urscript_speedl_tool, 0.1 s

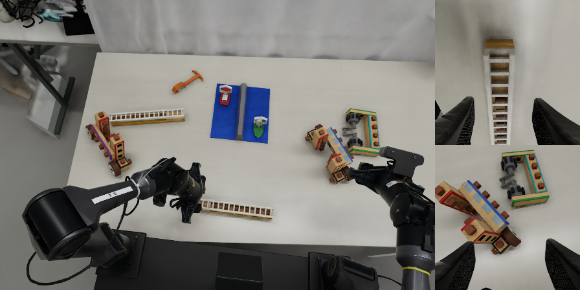R 415 720 242, 18 77 62, 96 0 -28, 62. L -38 864 203, 26 97 -1, 15 -3 99, 51. Camera 950, 2 92 39, 100 -2 0

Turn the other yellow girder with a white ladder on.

speedl(in_tool([0.000, 0.000, 0.000, 0.00, 0.00, 0.00]), a=5) # right
rq_move(94) # right
speedl(in_tool([0.003, -0.004, 0.026, 0.01, 0.00, -0.03]), a=5) # left
rq_move(123) # left
